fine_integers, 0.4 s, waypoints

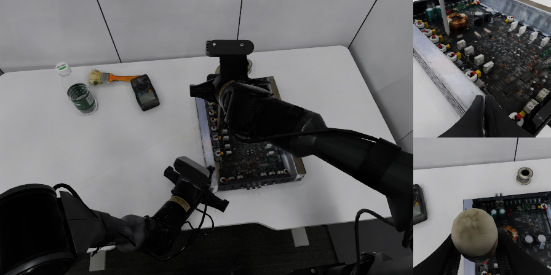R 399 -99 246, 77 5 -63, 1 -100 -7, 28. L 272 -61 63, 72 -53 -45, -60 -80 0, 0. Camera 16 -33 700, 48 -4 -87, -9 -100 0
39922,-9862,24570,-27814,315,-13135,2808,27159,-6136,6250,23032,-7654,14225,0

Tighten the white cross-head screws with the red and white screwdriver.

41200,-9426,24577,-26616,-4203,-11968,0,26179,-5028,3662,23810,-8174,13301,0
